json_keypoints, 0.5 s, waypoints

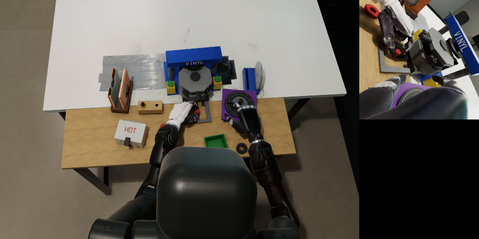R 496 -128 117, 56 73 -40, 68 -13 72, 39, tips -19 79 183, -20 134 191, -27 87 128, -44 92 126, -64 97 121. L 520 -20 25, 21 -71 -68, 97 6 23, 18, tips -2 105 163, -4 149 168, 13 111 115, 30 104 112, 46 110 111. Camera -16 42 1180, 40 1 -92, 5 -100 1
{"right": {"points": [428.8, -215.4, 164.5, 475.6, -124.1, 95.5, 515.9, -131.7, 138.0], "thumb": [-19.1, 79.0, 182.8], "index": [-19.5, 134.4, 191.0], "middle": [-26.7, 86.8, 127.7], "ring": [-44.2, 92.0, 125.5], "little": [-63.9, 96.9, 120.8]}, "left": {"points": [495.7, 64.6, 106.5, 539.0, -19.2, 29.8, 501.8, -21.6, 21.1], "thumb": [-2.2, 105.0, 162.7], "index": [-3.5, 149.3, 168.0], "middle": [12.7, 111.1, 115.0], "ring": [29.8, 104.4, 112.1], "little": [45.8, 109.8, 111.5]}}

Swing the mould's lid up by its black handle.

{"right": {"points": [435.6, -157.9, 136.1, 464.4, -48.7, 86.5, 494.6, -49.5, 135.6]}, "left": {"points": [420.3, 51.9, 105.5, 454.3, -33.4, 27.6, 434.9, -34.5, 23.0], "thumb": [-2.1, 105.0, 162.7], "index": [-3.5, 149.0, 167.9]}}
